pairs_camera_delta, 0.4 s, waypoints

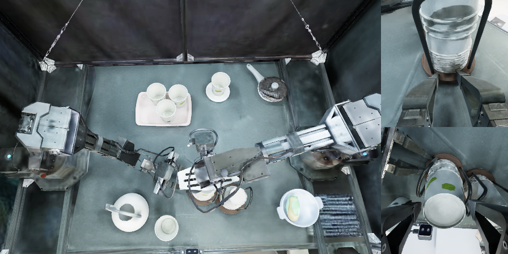R 45 165 648, 0 35 94, 99 -11 5, 61. L -4 198 794, 87 44 22, -37 88 -31, 25. Camera 838, 1 -34 -94

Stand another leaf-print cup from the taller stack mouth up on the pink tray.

R: position x=+0 y=+0 z=+0 rotation rx=+0.0 ry=+0.0 rz=+0.1 grip=-16 | L: position x=-7 y=+6 z=+8 rotation rx=+0.1 ry=-1.2 rz=+1.0 grip=+1
